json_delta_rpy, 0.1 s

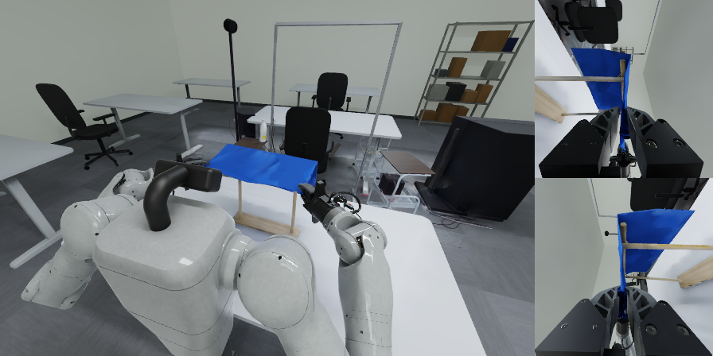R 358 -170 369, 71 70 0, 0 0 -100, 9. L 391 194 368, 76 -65 0, -1 0 100, 9. Camera -225 -255 773, 80 27 -53, 32 -95 0

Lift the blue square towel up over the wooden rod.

{"right": {"position": {"x": 0.3, "y": -0.6, "z": 12.6}, "rotation": {"roll": 0.0, "pitch": 0.1, "yaw": 0.1}, "grip": 0.00}, "left": {"position": {"x": 0.9, "y": 0.5, "z": 13.1}, "rotation": {"roll": -0.1, "pitch": 0.1, "yaw": 0.1}, "grip": 0.00}}
